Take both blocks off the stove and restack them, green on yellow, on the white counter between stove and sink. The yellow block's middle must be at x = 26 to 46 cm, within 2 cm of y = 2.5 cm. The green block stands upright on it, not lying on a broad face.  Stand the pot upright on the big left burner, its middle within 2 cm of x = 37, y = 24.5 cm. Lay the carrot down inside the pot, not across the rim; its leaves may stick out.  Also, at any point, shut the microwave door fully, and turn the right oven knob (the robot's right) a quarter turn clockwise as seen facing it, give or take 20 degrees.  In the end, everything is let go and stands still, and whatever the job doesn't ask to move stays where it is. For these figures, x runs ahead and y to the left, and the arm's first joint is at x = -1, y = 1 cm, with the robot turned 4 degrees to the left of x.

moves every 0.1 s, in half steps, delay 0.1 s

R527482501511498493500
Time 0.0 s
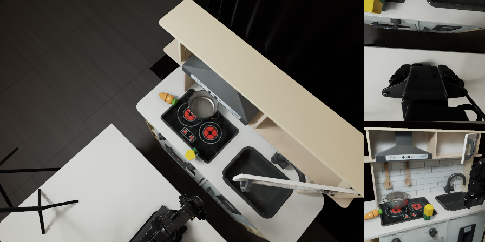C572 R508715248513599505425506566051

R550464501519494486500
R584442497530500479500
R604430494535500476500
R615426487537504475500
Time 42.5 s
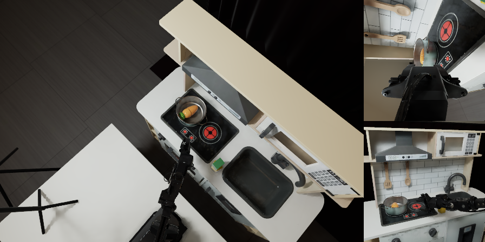C572 R505727302530533590495407536032

R478564434525518493500
R482578443503516481500
R484594450481512468500
R487590468468508459500
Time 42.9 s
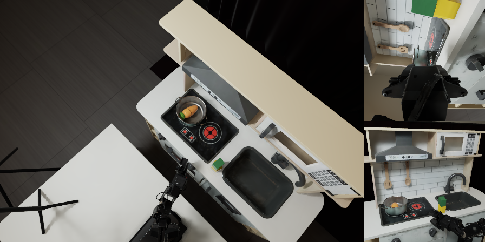C572 R503737289546515588490403521032

R490584480456504454500
R495572491457504450500
R499562496461504449500
R505562503463508448500
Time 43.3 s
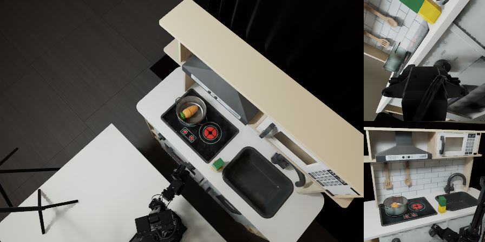C572 R503754283560517578461421547032

R513558509469510446500
R520544513482514466500
R528528511497518482500
R522510511504514493500
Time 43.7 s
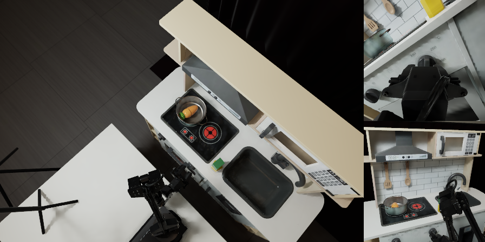C572 R505763284569511572444445562032

R514504506504510499500
R505500505504504501500
R499500504
hold
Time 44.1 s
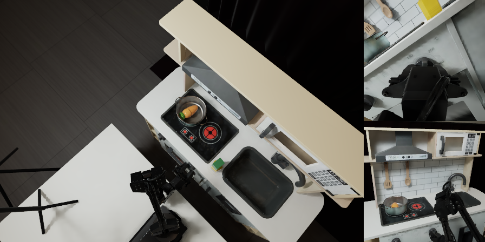C572 R507764285572509569446445564032

hold
hold
hold
hold
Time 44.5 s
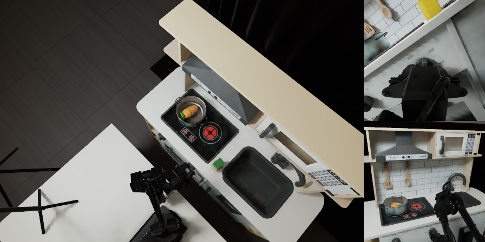C572 R507764285573508568446445564032

hold
R500500500501500502474
R498500501500498500474
R498500501500498500486
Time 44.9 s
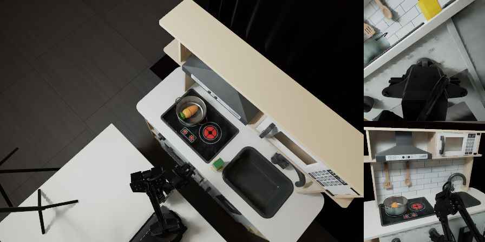C572 R507764286573508568447445564015

hold
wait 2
R500500500500500500504
hold
R500500500514502513490
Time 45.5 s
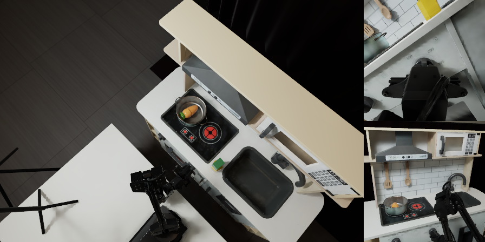C572 R507764285573509568447445564010

R500500500526502526490
R498498501548504547504
R498498501568508566500
R500498500574508571490
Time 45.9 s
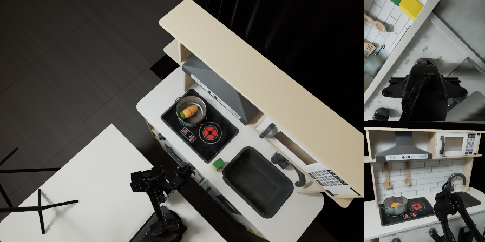C572 R508764285573509568468417546010

R500498500574508573490
R500498500574508571504
R498498501573508569500
R499498502557506555490
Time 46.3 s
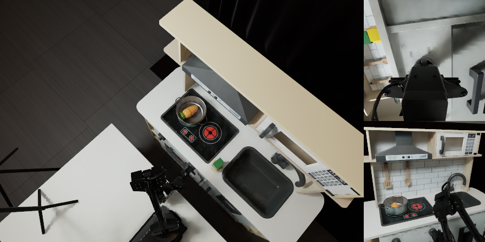C572 R508764285572511568523403492010

R501496502545506542490
R501496502525502522504
R498496501505500503500
R498496501502500499490
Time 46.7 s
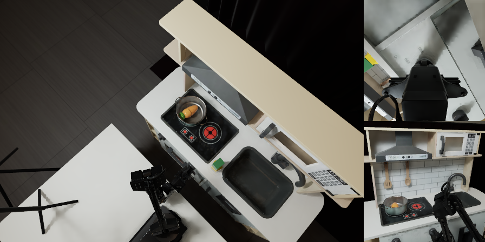C572 R508764285571511569544416468010

hold
R502498499502502501504
hold
R498498499502500499518
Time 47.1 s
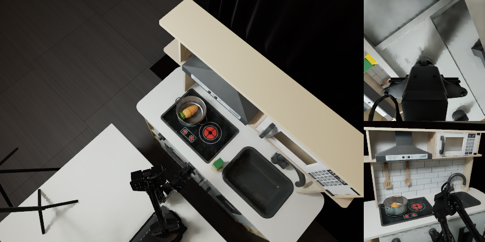C572 R508764285571511569544416468010

R495498497502500499518
R490498492501500502512
R484498488
R476496482
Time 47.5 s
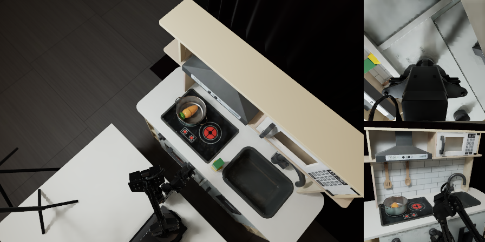C572 R507763285572510568544417465027

R470496475
R471498479
R475498486498494501500
R490498492
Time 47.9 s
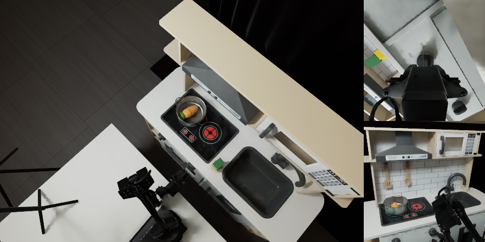C572 R502763281572509568544417465027

R498498499500498500500
hold
hold
hold
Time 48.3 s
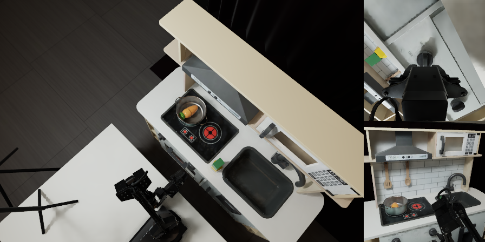C572 R501762280572509569544417465027

hold
hold
hold
hold
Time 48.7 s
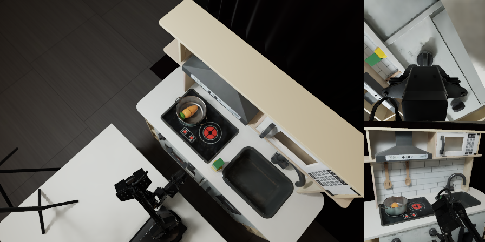C572 R501762280572509569544417465027

hold
hold
hold
hold
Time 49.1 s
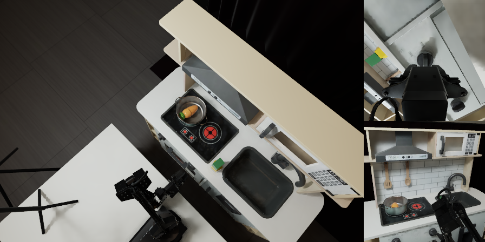C572 R501762280572509569544417465027

hold
hold
hold
hold
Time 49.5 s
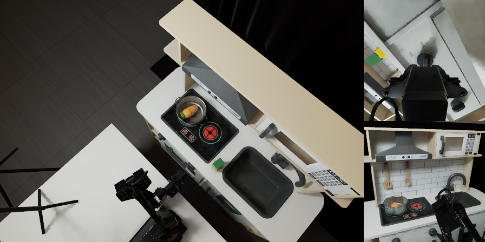C572 R501762280572509569544417465027

done
